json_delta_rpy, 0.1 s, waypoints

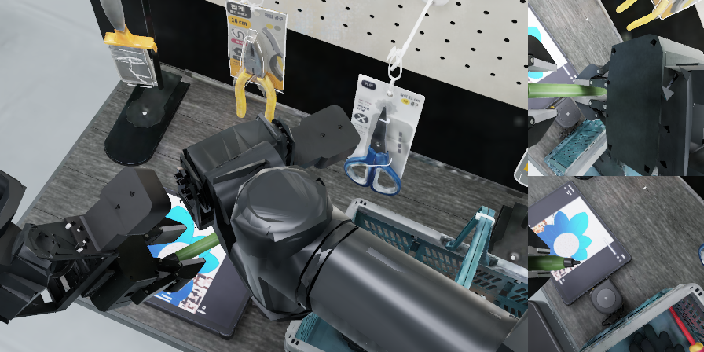R 460 64 209, 15 16 -98, -53 -82 -21, 14. L 408 97 218, 67 -32 -67, -54 -83 -15, 37. Camera 121 -151 943, 48 25 -84, 45 -89 0

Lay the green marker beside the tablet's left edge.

{"right": {"position": {"x": 0.1, "y": -0.2, "z": 0.1}, "rotation": {"roll": -0.1, "pitch": -0.1, "yaw": 0.3}, "grip": 0.00}, "left": {"position": {"x": 3.0, "y": -2.0, "z": -2.9}, "rotation": {"roll": -0.2, "pitch": 0.1, "yaw": 0.1}, "grip": 0.28}}
